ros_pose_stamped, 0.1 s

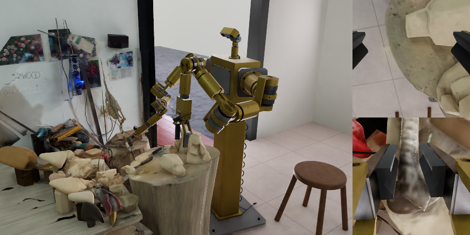R 583 -323 -75, 60 -43 -67, -63 -77 -8, 22. L 455 417 217, 6 1 -100, 5 -100 0, 81. Camera 939 1677 841, -32 -88 -34, -94 34 0
right_pose: {position: {x: 0.5825, y: -0.3234, z: -0.0747}, orientation: {x: 0.854, y: -0.323, z: 0.393, w: 0.104}}
right_gripper: {position: 0.0222}
left_pose: {position: {x: 0.4546, y: 0.4169, z: 0.2167}, orientation: {x: -0.999, y: -0.025, z: -0.032, w: 0.002}}
left_gripper: {position: 0.0814}

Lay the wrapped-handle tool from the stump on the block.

right_pose: {position: {x: 0.5820, y: -0.3222, z: -0.0716}, orientation: {x: 0.854, y: -0.322, z: 0.394, w: 0.104}}
right_gripper: {position: 0.0000}
left_gripper: {position: 0.0824}
